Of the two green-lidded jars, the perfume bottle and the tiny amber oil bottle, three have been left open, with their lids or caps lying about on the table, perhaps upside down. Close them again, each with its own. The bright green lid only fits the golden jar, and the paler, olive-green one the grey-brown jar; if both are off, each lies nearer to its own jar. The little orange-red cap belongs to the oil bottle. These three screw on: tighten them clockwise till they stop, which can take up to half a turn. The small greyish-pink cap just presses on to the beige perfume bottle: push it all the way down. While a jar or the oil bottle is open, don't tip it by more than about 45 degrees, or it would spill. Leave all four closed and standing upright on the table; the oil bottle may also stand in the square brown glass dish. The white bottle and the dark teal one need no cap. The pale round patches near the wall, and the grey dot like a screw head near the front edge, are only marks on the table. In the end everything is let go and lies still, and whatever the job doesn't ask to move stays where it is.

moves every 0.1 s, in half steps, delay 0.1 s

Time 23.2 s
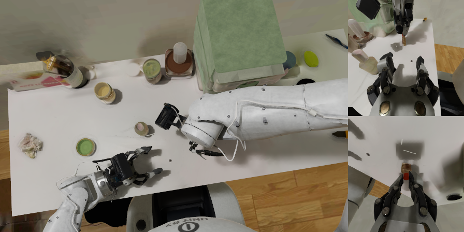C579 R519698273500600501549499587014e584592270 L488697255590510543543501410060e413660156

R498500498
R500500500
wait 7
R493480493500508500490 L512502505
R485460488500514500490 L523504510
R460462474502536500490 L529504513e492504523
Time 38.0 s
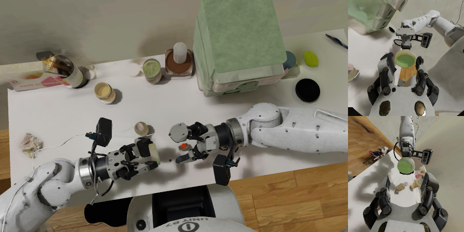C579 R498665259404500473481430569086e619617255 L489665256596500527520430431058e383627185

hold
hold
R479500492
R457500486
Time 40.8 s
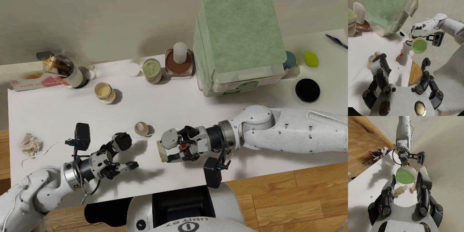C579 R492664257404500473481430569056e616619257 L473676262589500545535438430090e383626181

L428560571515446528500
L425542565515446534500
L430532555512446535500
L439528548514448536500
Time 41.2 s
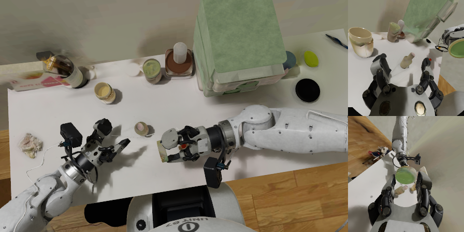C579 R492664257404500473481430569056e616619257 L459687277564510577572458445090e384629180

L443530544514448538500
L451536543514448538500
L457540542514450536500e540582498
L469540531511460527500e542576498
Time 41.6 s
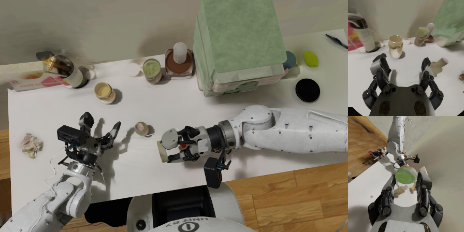C579 R492664257404500473481430568056e616619257 L446693288526512596596488475090e387636179

L474536521506468521500
L487520511503484512500
L498510502
hold
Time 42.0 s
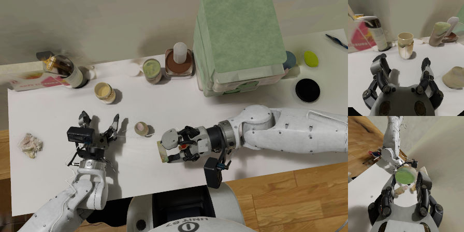C579 R492664257404500473481430568056e616619257 L442698291507510599600501493090e393647180

hold
hold
L501504528
L506508559
L507506569
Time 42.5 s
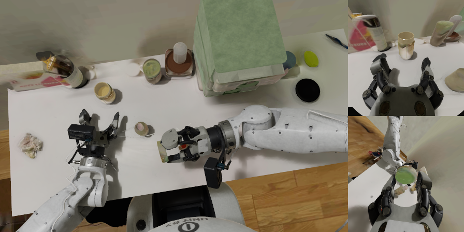C579 R492664257404500473481430568056e616619257 L442700295507511599600501493090e394648182

L503508565
L501508550
L502506540
L503504528
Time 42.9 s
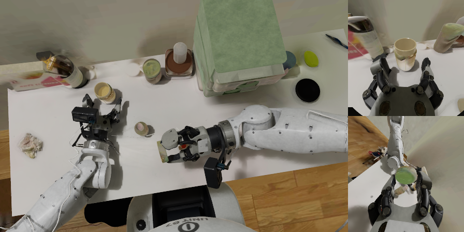C579 R492664257404500473481430568056e616619257 L443701307507510599600501493090e398653189

L502504524
L501504512500500500460
L500502504500500500460
L500500500500500500460
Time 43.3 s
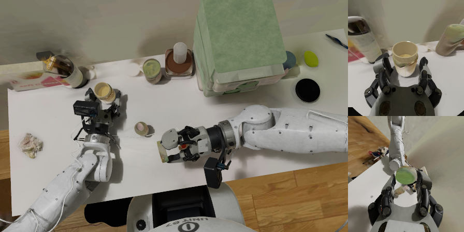C579 R492664257404500473481430568056e616619257 L443702311507510599600501493069e400654191

L500500500500500500460
L500502500500500500460
L500502500500500500460
L500502500500500500460
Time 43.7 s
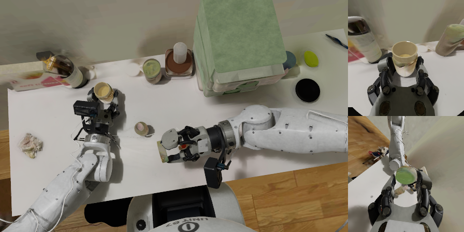C579 R492664257404500473481430568056e616619257 L444701311507510599600501493058e400654191

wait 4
R488508497498500484490 L506486481498502500490
R479516494494502465490 L512470461
R467514491493504449490 L527464418500506498490
R461516486494504439490 L538470385500510498490
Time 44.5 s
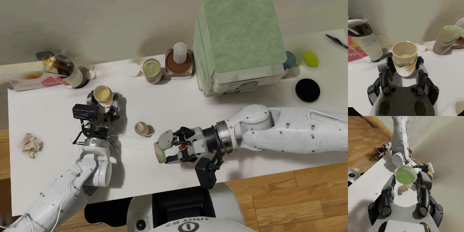C579 R490668257405517474469437572056e615615258 L445698305508511599600501492058e397651188

R457510484496504441490 L537482373500514500490
R459508486496506445490e442466534 L531486379500516500490
R459512486498510443490e424468538 L534502383498514500490
R455512485498514439490 L542516386498512498490
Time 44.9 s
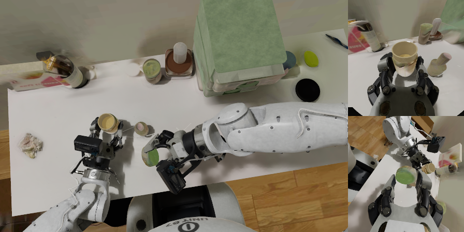C579 R483673255420556478451460577056e604605265 L451695281517510598599502483058e391643177

R453514483500514438490 L556522383500510498490e509502449
R453514489502516438490 L561522380500508500490e518510446
R455514491506518442490e352470515 L550516407
R455514491508520446490e355486499 L537508433
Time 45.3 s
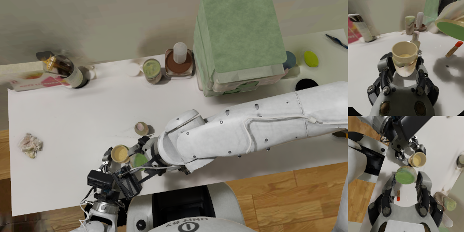C579 R475678252452587486448485584056e578595271 L462699259523510597597502476058e392643168

R453516485508522446490 L519504468
R453518487510524443490 L509508489
R459512490511520455490 L502508500
R465508492509514467490 L502504502
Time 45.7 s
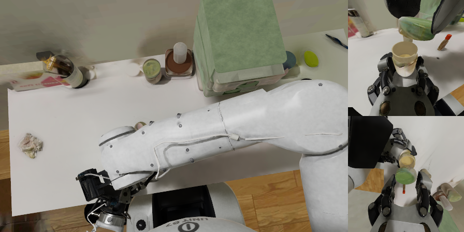C579 R468682250489599496460499592056e549593267 L465701253524511597597501476058e394644166

R480504498504508482490
R490502499 Le503500490
Le503498490
hold
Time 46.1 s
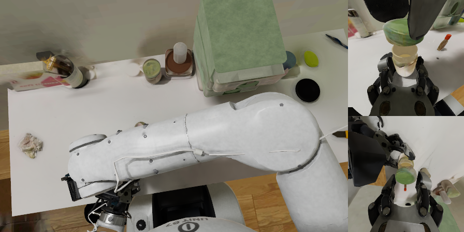C579 R464682250500600500464500593056e537594263 L466701253524510597597501476058e394645165

hold
hold
hold
hold
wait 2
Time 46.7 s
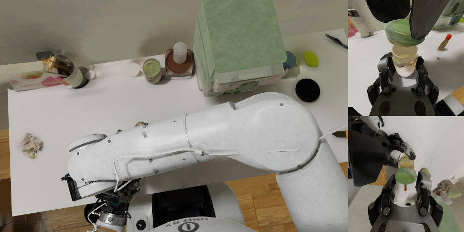C579 R464682249500600499465501594056e537594263 L465701253523510597597501476058e395645165

R496512498
R492522495
R494524495
R498518500
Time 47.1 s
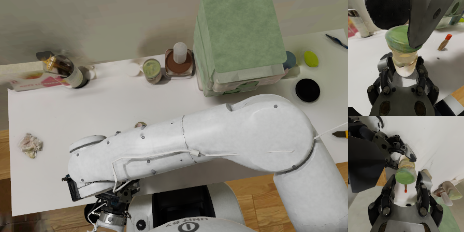C579 R464685249500600499465501594056e536595262 L465701253523510597597501476058e395645164

R498510502
hold
hold
hold
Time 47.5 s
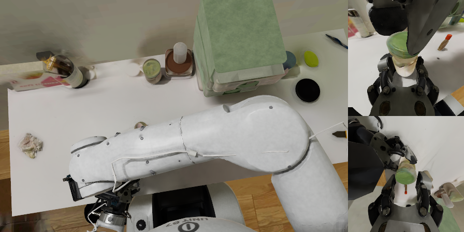C579 R464687249500600499465501594056e535596262 L465702253523510597597501476058e395645164

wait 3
R500502500
R500506502
R500512500
R500516500
R500512500
R500508500
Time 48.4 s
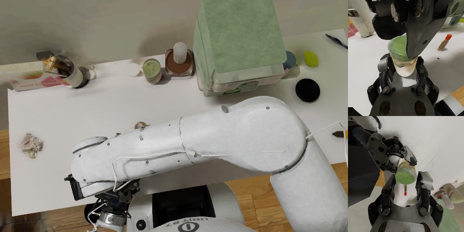C579 R464689249500600499465501594056e535597262 L465702253523510597597501476058e395645164

R500508500
R500508500
R500508500
R500504500
R500502500500528500490
R500500502500558500490
R500500502500566500490e511526511
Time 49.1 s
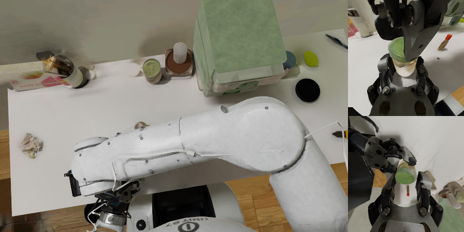C579 R463690249500600500479500598056e535598262 L465702253523510597597501476058e395645164

R500500502500566500490e511530511
R500502500498566502490
R500504500498566502490
R500506500498566500490
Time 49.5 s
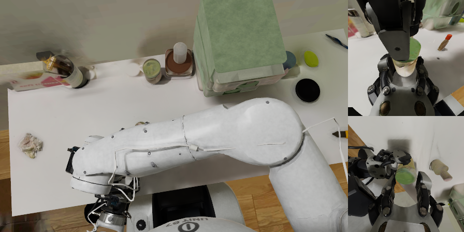C579 R464690250500600500529500596056e537603264 L465702253523510597597501476058e395645164

R500506500498566500490
R500506500498566502490
R500506500498566502490
R500508498498566500490
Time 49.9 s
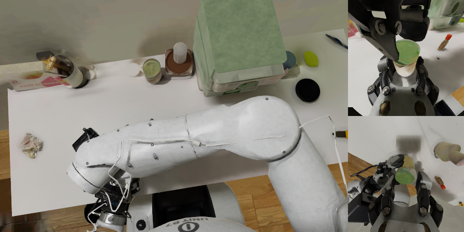C579 R464691250499600498573502568056e538605264 L465702253523510597597501477058e395645164

R504504504502576498490e457376451
R506500505504588496490e456382443
R506496505504600496490e461400446
R504500498502628496490e458398441
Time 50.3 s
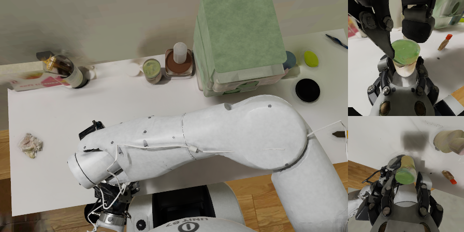C579 R464691250499600497584503554056e536597263 L465702253523510597597501477058e395645164

R506498503507642493490e454398435
R502500498505650494490e451394433
R504496504509634493490e452404435
R508498505509614491490e461424446
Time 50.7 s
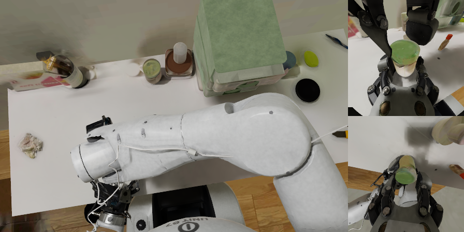C579 R464691250497600495593504536056e535592261 L465702253523510597597502477058e395645164

R510502505509590491490e468444456
R500500500500500500490 L504500498
R500500500500500500490 L504500498
R500500498498512500490 L504500498
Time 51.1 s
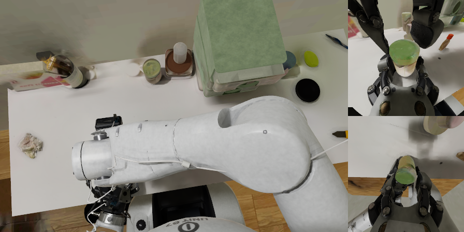C579 R464691250498600497599503514056e532587257 L465702253523510597597502477058e395645164

R500498498 L504500498
L504500500
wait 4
R500498498500530500490
R500502498498560500490
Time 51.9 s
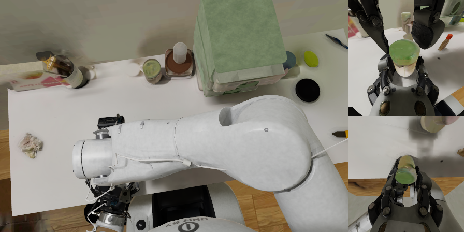C579 R464691250498600497600503505056e532587257 L465702253523510597597502477058e395645164

R500504498498568498490
R500506498500568498490
R500506498500568498490e533564548
R500506496498568498490e576672598
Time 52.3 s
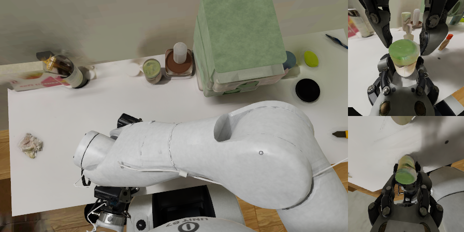C579 R465691250497600497593501463056e531582254 L465702253523510597597501476058e395645164

R496514496498604496490e595754612
R503514490490624497490e587748591
R497516494494620497490e578742582
R499516494488616499490e577734576 L504500496
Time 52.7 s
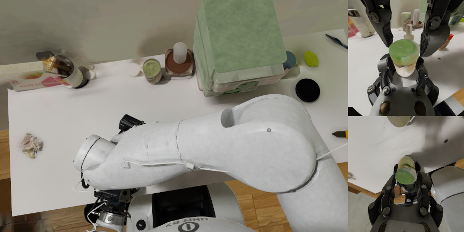C579 R465691250497600502589504455056e534587258 L465702253523510597597502477058e395645164

R505518488480604498490e568712563 L505500494
R511516491480586496490e550672539 L513500491498506496490
R500500500500500500490 L511498493
R500500500500500500490 L504500496
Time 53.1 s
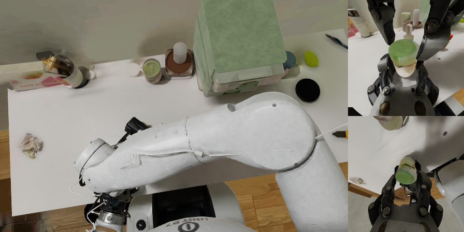C579 R465691250497600505581506442055e538595263 L465702253524510597597501476058e395645165

R502498500
L502498498
R500498502500514502490
R500498502500530502490
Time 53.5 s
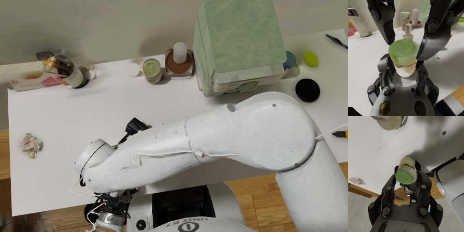C579 R465691250497600505579506439055e538597264 L465702253524510596597501475058e394645165

R498498500498522502490e518554518
R498500500498506502490
R496500502
R498500504
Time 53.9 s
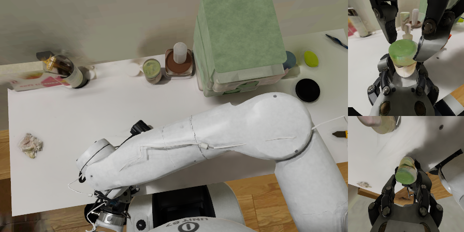C579 R466691250497600505573505432055e540603266 L465702253525511596597501475058e394644165

R498500504
R498498504
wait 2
R498500502500500500522
R498500502500500500522
R500500502502468498518e508532505
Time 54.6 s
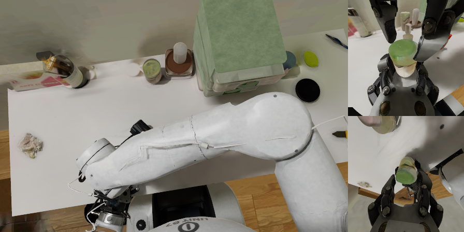C579 R465691250497600505573506432065e540603266 L465702253524511596597501475058e394644165

R502502496502436496500e507534507
R501504490498428496500
R501502492500426496500
R500502496502426496500
